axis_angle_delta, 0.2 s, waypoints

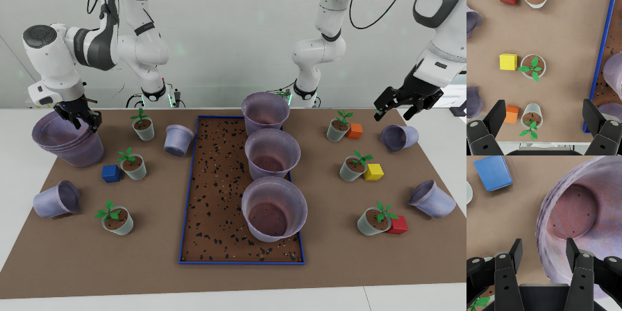R 426 -533 185, -4 -17 -98, -18 -97 18, 55. L 553 437 340, -1 -3 -100, 3 -100 3, 88. Camera 1003 -44 802, -58 4 -81, 4 100 2

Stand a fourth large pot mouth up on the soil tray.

right position: 0.0 0.0 0.0; rotation: -0.01 -0.90 -0.43 0.1; gripper: 1.4
